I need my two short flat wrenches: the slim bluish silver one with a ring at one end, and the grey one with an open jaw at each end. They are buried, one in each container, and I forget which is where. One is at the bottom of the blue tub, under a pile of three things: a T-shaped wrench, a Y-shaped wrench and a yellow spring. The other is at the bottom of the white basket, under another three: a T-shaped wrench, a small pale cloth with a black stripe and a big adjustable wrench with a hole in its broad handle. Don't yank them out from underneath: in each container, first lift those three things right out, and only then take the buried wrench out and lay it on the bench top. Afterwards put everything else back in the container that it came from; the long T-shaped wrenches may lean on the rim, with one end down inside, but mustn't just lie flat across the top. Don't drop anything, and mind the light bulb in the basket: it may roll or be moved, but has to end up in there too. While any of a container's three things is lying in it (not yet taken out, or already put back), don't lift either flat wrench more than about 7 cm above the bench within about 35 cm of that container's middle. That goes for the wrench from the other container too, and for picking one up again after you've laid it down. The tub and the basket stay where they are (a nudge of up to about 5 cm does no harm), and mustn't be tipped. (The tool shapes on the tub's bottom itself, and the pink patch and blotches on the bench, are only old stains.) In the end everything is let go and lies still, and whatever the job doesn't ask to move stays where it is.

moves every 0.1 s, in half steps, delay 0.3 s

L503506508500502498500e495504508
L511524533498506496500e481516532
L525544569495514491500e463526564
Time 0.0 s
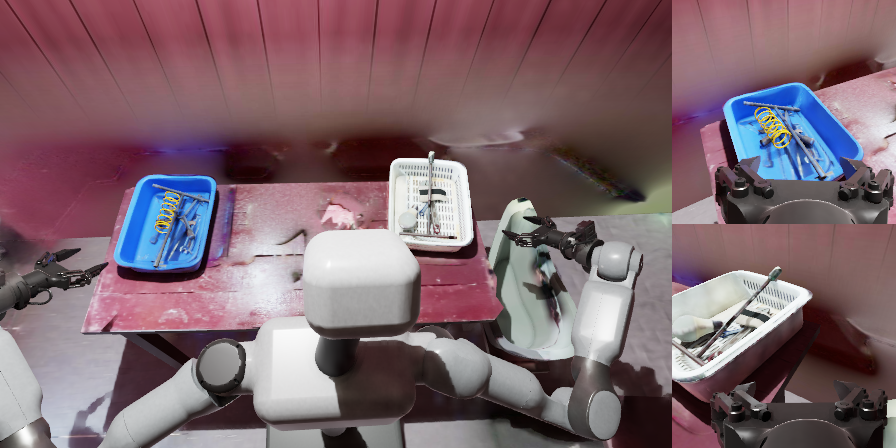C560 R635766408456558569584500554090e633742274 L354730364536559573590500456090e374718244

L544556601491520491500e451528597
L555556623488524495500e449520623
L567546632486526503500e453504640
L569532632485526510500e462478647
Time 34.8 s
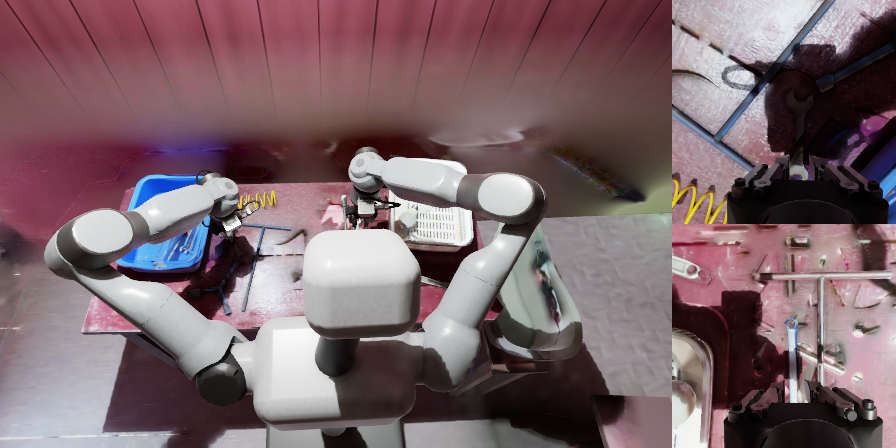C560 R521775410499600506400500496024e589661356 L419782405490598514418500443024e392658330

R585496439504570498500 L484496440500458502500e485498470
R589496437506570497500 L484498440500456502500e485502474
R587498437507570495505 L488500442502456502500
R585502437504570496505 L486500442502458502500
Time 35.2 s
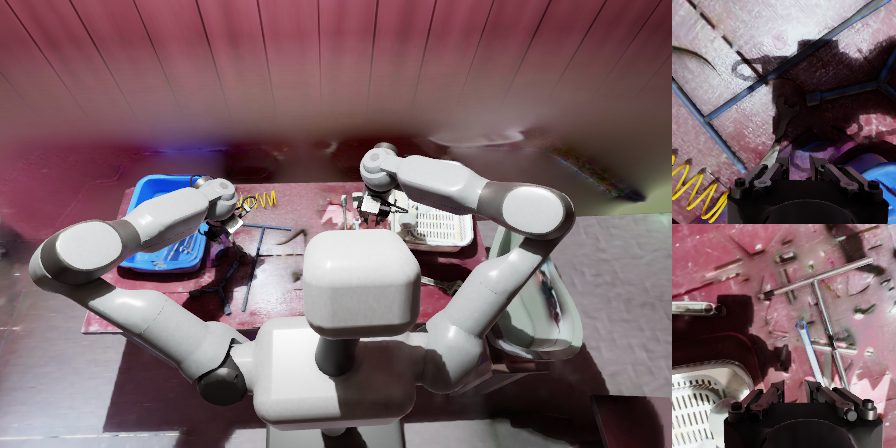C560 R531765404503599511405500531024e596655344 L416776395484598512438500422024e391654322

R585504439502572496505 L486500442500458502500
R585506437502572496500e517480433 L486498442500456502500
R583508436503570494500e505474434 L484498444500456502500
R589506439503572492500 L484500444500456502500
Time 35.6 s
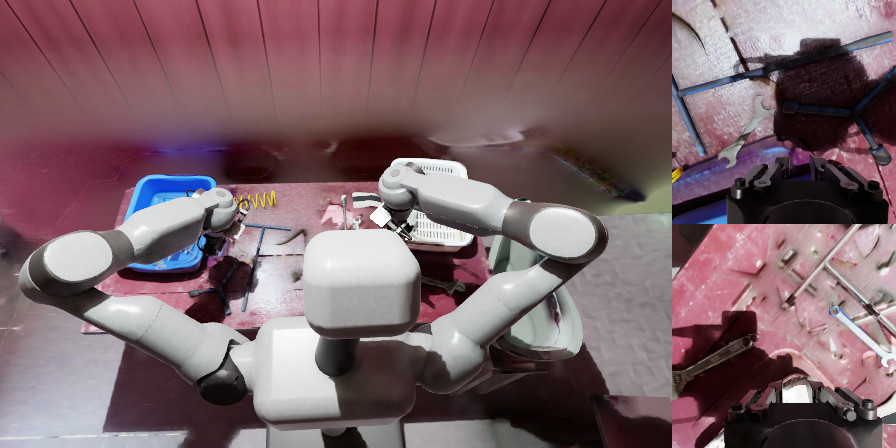C560 R549765393512599511434500575029e603652332 L413776384480598508466500406024e389654317

R587510439503572492500 L485500448500460504500e516478482
R583514440501572494500e454448437 L489500451500464502500e526470483
R572520443500564496505e403420444 L486498460500470504500
R587514453501560488505 L487498468500476502500
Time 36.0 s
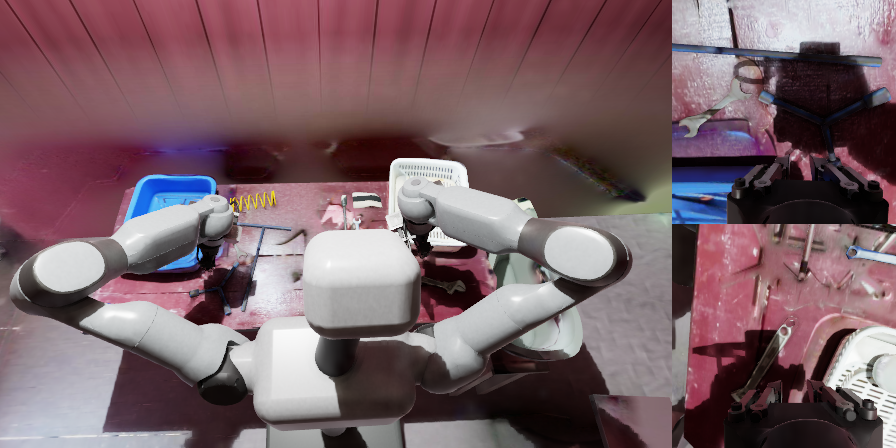C560 R566767380521598504481500598030e604648320 L410775373477597500498500400024e388653313

R560524464499538490500 L494500479500484502500e529474493
R530534479499520494500e452480517 L496500485502490502500e538468498
R510526485498508498500e466488517 L495498491
R507510489 L498500496
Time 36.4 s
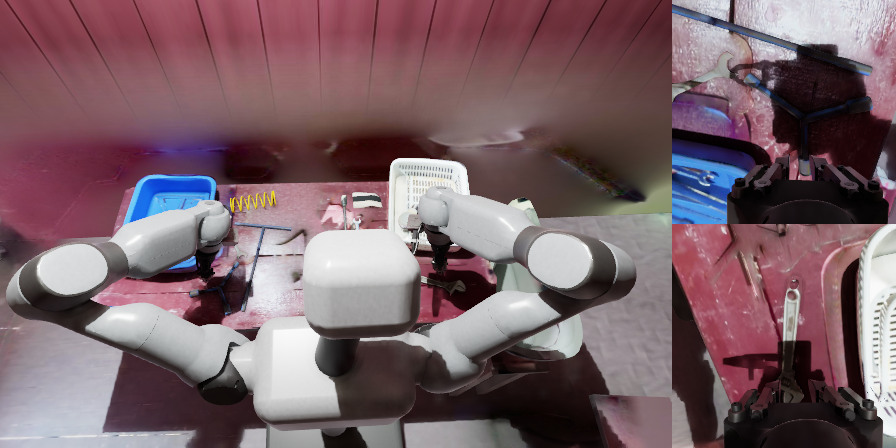C560 R580771371523597496524499597034e594639312 L409775366476597495518500402024e392649310

R503502494
R500502496
R498502496
R498502496
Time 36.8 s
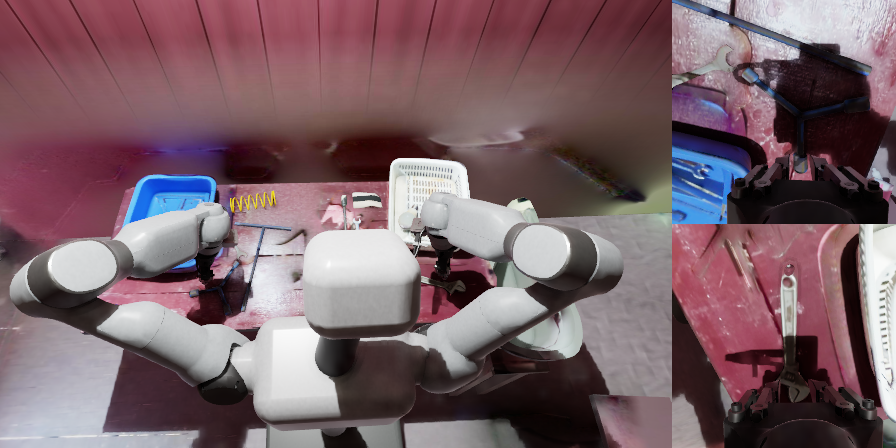C560 R582774369524597494530499595035e589637314 L408775364475597495521501402024e396646310

hold
R498502496
R498502496
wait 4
R498524498 L506524499498498500500
R496550496500502500500 L514548499
R497574490e477510568 L510568497e521506565
R499582488e464510579 L504574496e519514568
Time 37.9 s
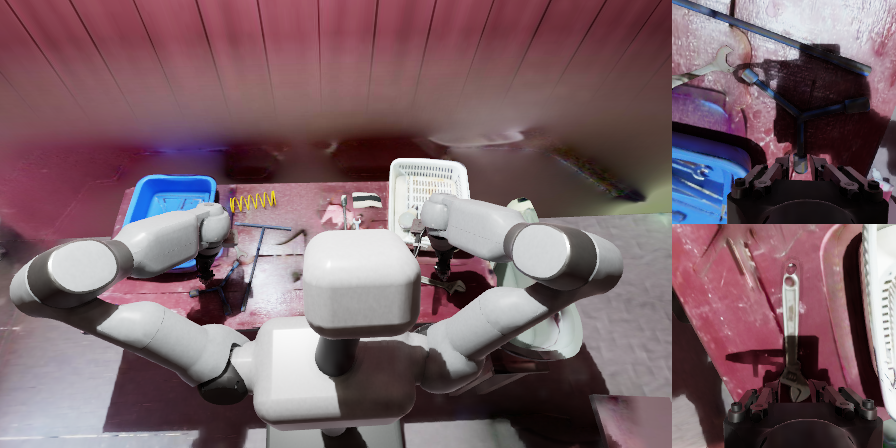C560 R582775369524597494530498595035e588637315 L408776364475597495522501402024e396646311

R514562485 L497560492
R509542487 L497540494
R503522494498502500465e455494527 L496518498500498500476e532488521
R500510496498502500465e442486518 L498508500500498500476e550474517
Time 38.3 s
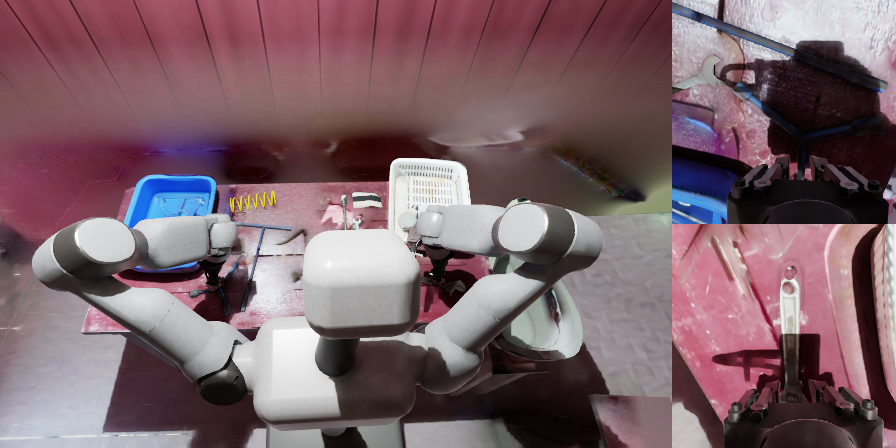C560 R582788369524597495530498595035e586639326 L410789364475597495522500402024e399648322

R512498499498500496477 L494498503500500502485
R510498501500500498484 L496498502500500500491
R506500503500500500484 L498498502500500500491
R504498504500500498484 L498498502502500500491
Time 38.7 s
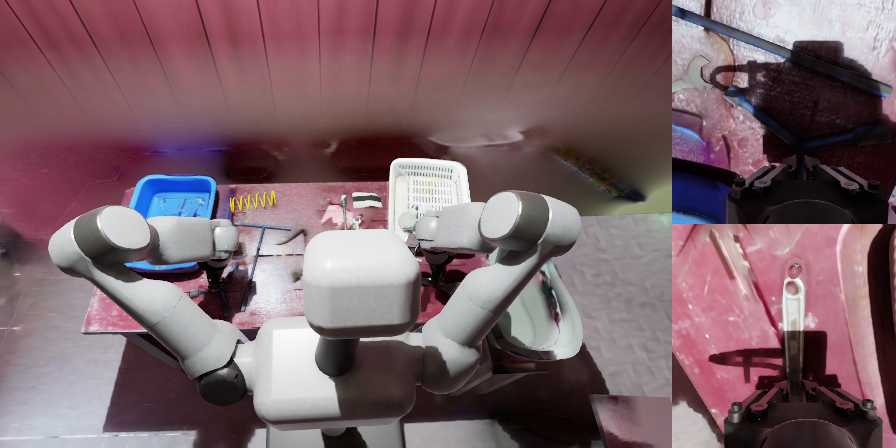C560 R582793367523597493531499595017e580639331 L410793364476597494522500403010e404647327

R504498504 L498498502
R502498504 L498498502
R502498504 L498498502
R502498504 L498498502
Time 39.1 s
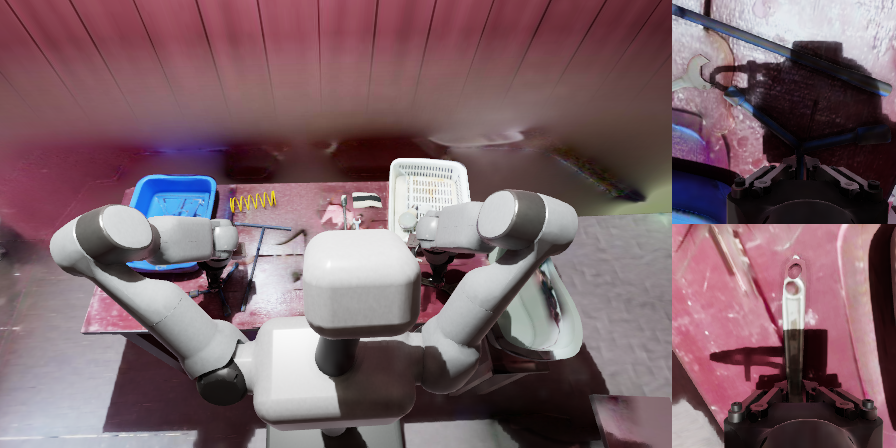C560 R582793367524597492531500595017e579639331 L410793364476597494522500403010e404647327

R502500504
R502500504
R502498504
R501472506 L500474504
R503444510 L500448504
R504402535 L496406516e569438439
R503374551 L496380522e587432423
R507382589508478499490 L472376559
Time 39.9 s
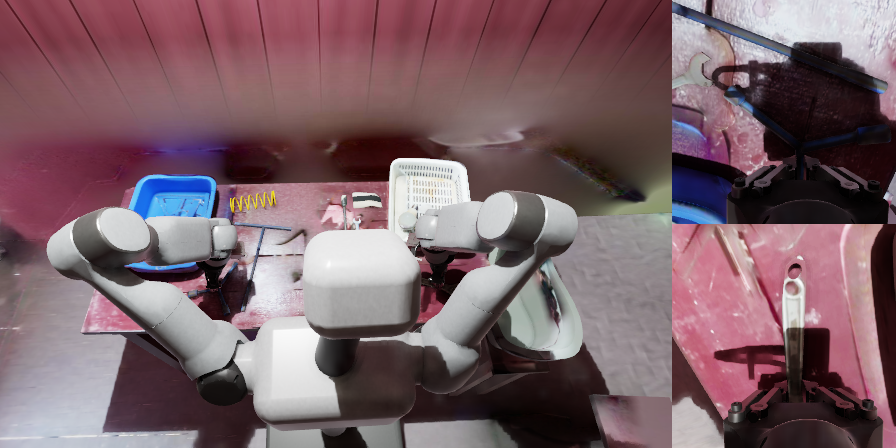C560 R582790366524597491531501595017e578637329 L410789363476597494523499403010e406644324

R508402617508458499490 L455390582
R509446628504442500490e546518517 L430434611504502502491
R508478632504432500490e570532542 L418472626
R499502625500430504490 L413500623500502500491e461546584
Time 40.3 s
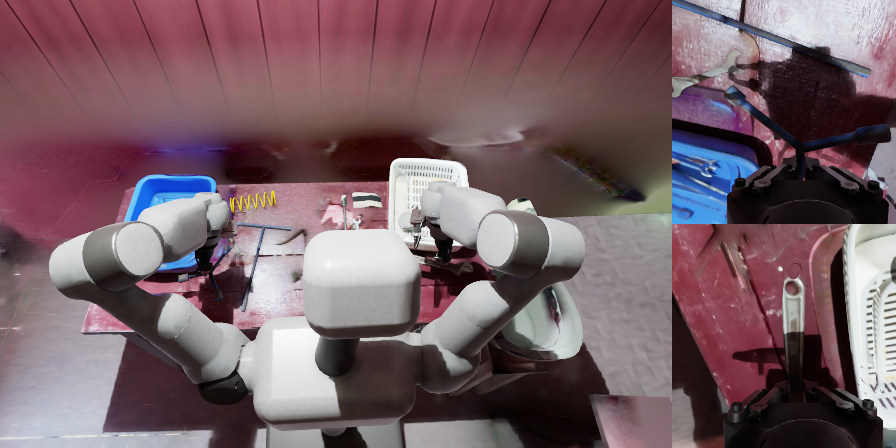C560 R582770377524597494521501598017e575633318 L407768369476597493522498402010e416635314

R501502623500430502490 L410504625e457556584
R507502625502430502490e546540555 L416520626502502500491
R509502628502430502490e553546554 L418532624504504500491
R505550601500446502490 L431568601
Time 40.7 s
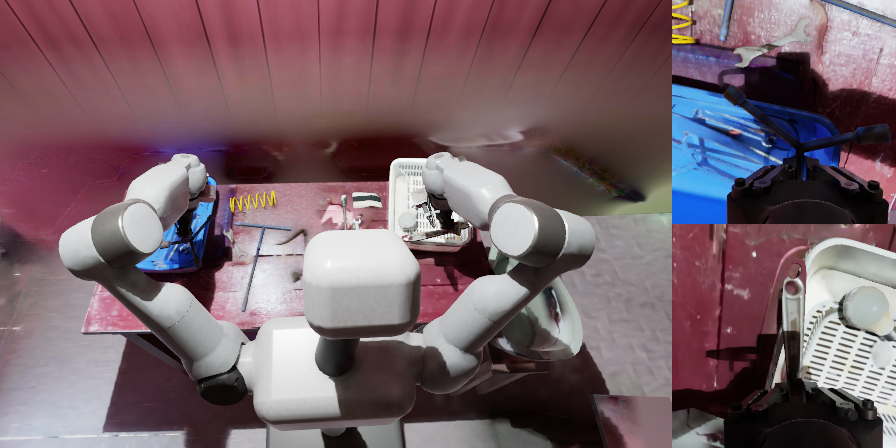C560 R584765402524597508471500596017e582637325 L391763392475597494519499402010e413641324

R504596575500464502490 L443594580
R503614526496482502490 L471598543498502500491
R504602504e521548552 L486586521e478556540
R502570498e519534532 L499560508e480538520
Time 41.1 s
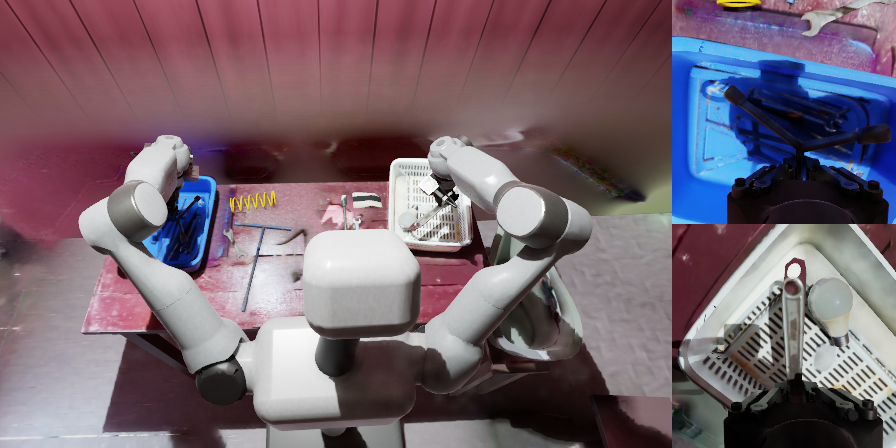C560 R585770425518597519433499574017e589645336 L377773413475597496518500402010e408654341

R498548496 L502542504
R500520500500500500515 L503518506502500500516
R500508500502500500515 L500508502502500500516
R500500502502498500513 L502502500500500500514
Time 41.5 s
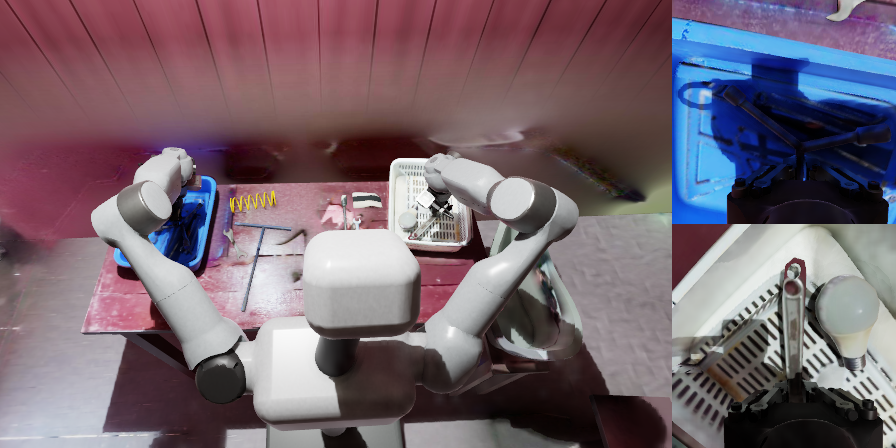C560 R585788427517597518429499571017e592653346 L374788417475597495517499401010e404664350

hold
hold
hold
hold
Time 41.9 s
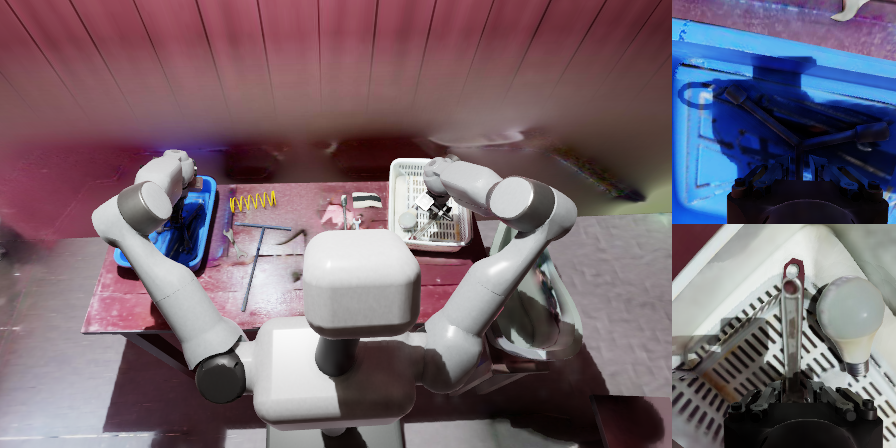C560 R585790427517597518429499570030e592654347 L374790417475597496517500401024e404665350

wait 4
R500476500 L500474500
R500450500 L500448500
R483414510500508502500 L515408512502500498500
R464392518500516504500 L530386517504500496500
R419402542499530508515 L574404540509500491514
R386428552497542514515 L611434552509498487514
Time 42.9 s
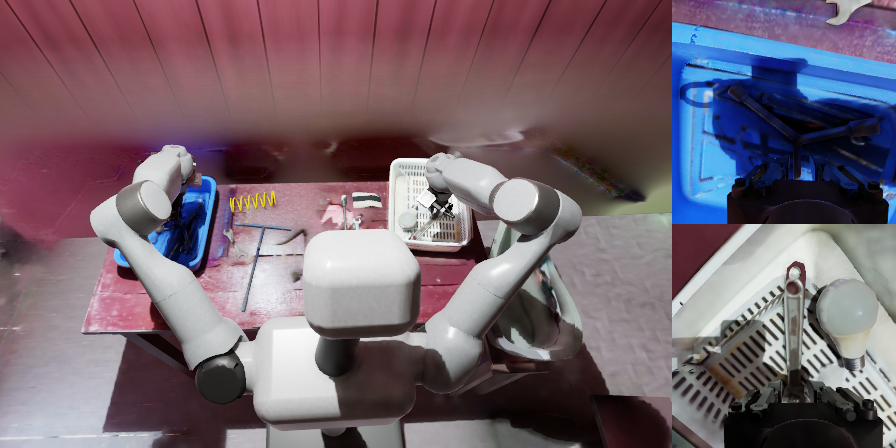C560 R585784426516597517430500571030e592652345 L375783417476597495517499402025e405662349

R365464556495544514522e435520565 L631474556510498485521e517500512
R363484556495546514514 L632494560512500485514e512512521
R356500553492546517520 L637514555510500483520
R360502554492548517514 L637514555508498485514
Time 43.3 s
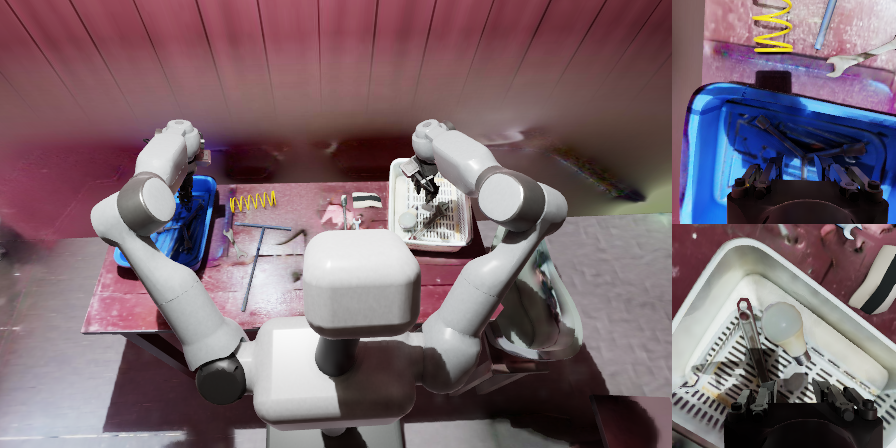C560 R568767433512599510450497587045e583650347 L392767424482598499519502402039e410656346

R379526545495540514516 L619520551507498487517
R397546537495532512510 L604528547507500489511e515530534
R440552518495518506507e485552545 L564532527505500492508e501528524
R471546507498506502500e507540529 L537532514
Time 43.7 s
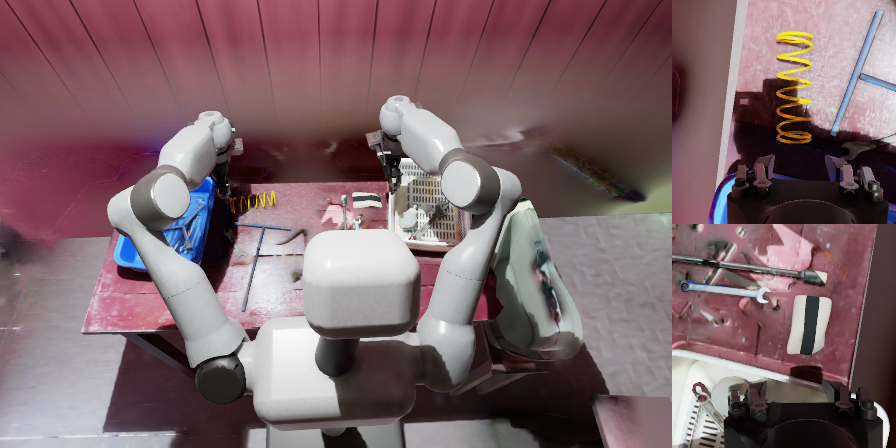C560 R542766443503600503483497599067e571657360 L419769436493600505521507402061e414659352

R486526501 L512518505
R496510500 L506508501
hold
hold
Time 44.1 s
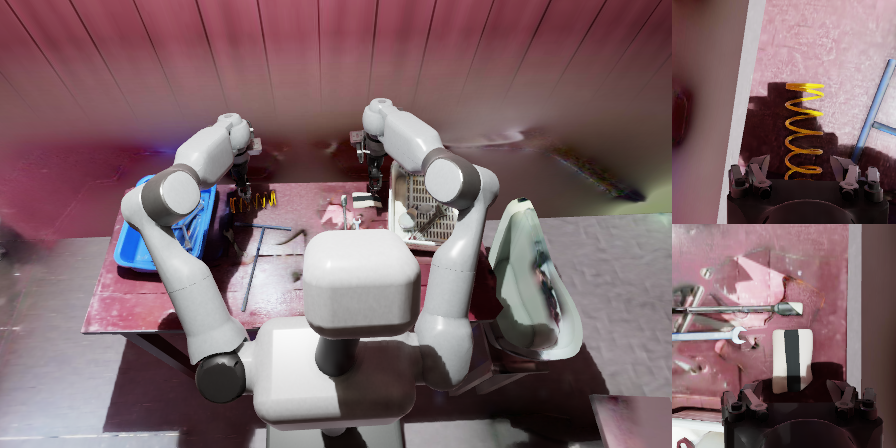C560 R532774446500600501495499600076e566665368 L431775441498600508521509403071e416664356

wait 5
R492526499 L506520499508500501500
R488552501 L514542497516500502500
R487578493 L515562490510502501500
R485586490 L513568491504502500500
R489568489e510540521 L505556494
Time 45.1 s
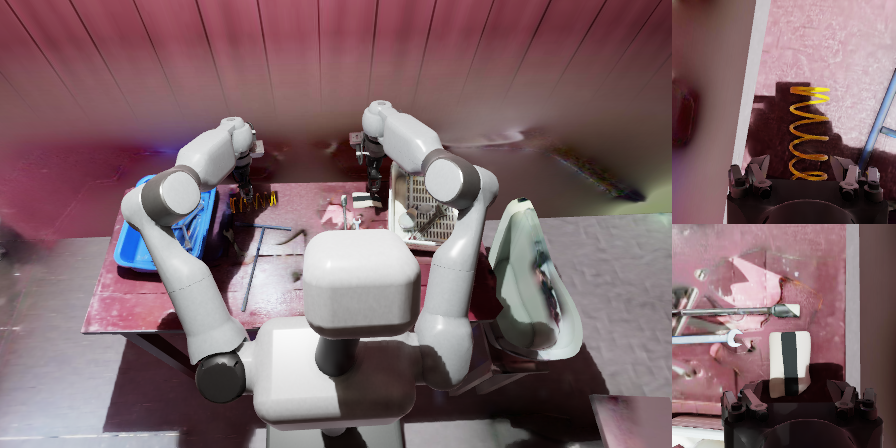C560 R531777447499600502495498600076e567667369 L432777442497599514522514403071e416664357

R493548489e514532516 L501540494
R497524494498498502472 L500518500500500500460
R498512496498498502472 L500510498500500500460e512496503
R498502498500498502480 L500502500500500500460e512494501
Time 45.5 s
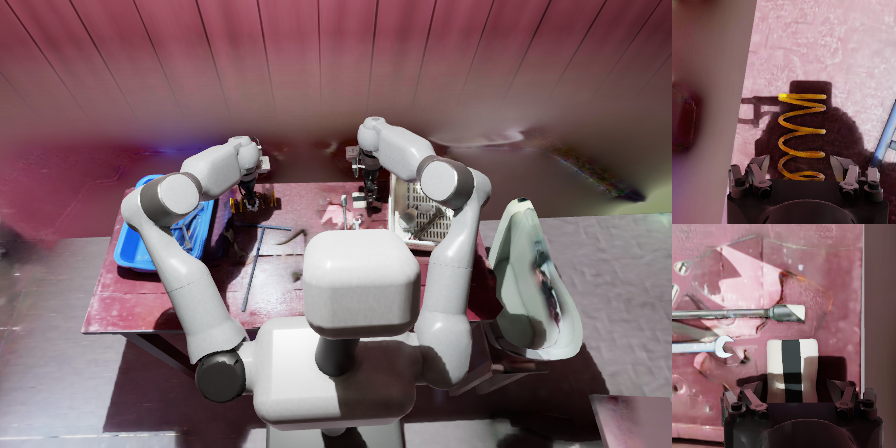C560 R529791447500600501495499600076e567674373 L434788442497598517521518404071e414668358

R498502498500500500489 L496502498500500500460
R498502496500500500489 L496502498498500500460
R498502496500500500489 L496502498498500500460
R498502496
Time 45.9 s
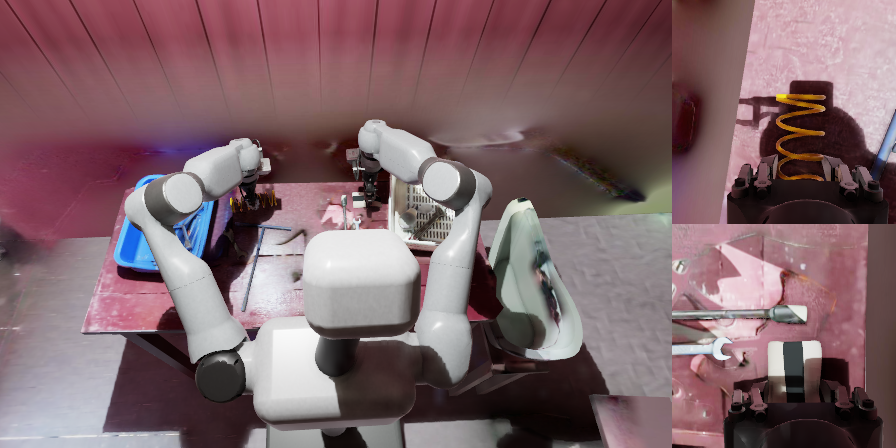C560 R529793447499600501495499600059e568676374 L434790442497598518521518404052e415668359

R498502496
R498502496
R498502496
R498502496
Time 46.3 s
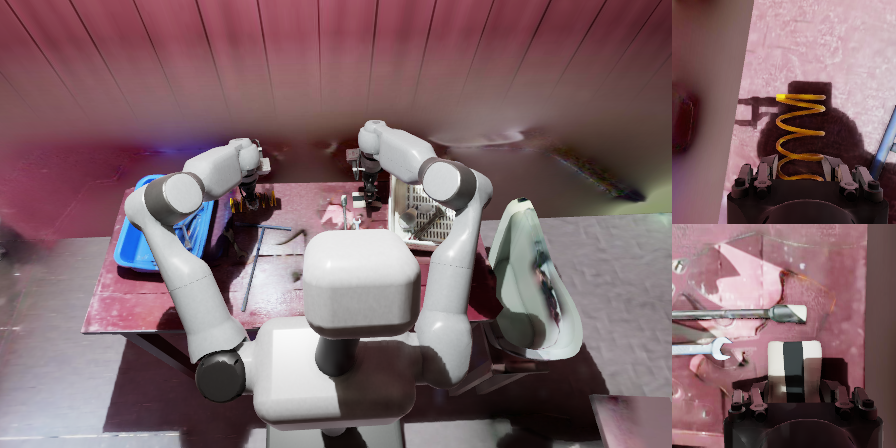C560 R529793447499600502495498600059e568675374 L434790442497599517521517404052e415667359

R498502496
R498478496 L498474498
R498454496 L498448498
R501410506 L499398506
R501380510 L499368508
R510362517 L450380515506506501490
R520358516 L402410514506510501490
R574408524504508498490 L358456507502508500490
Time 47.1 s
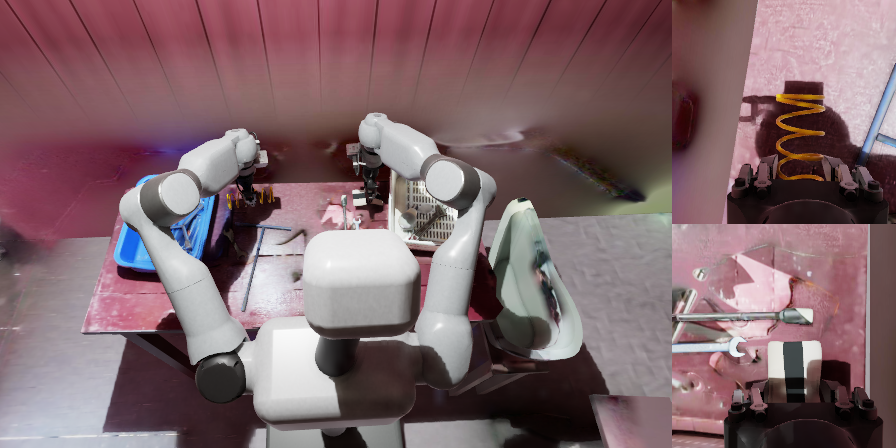C560 R529783444499600499495501600059e569671371 L434778440497599515521515403052e415663355

R617456531504514498490 L354478511502512500490
R648492526502516498490 L348490510502512500490
R648494526502516500490 L348492510502510500490e435542487
R636514522502516500490 L350504510502510500490e438552495
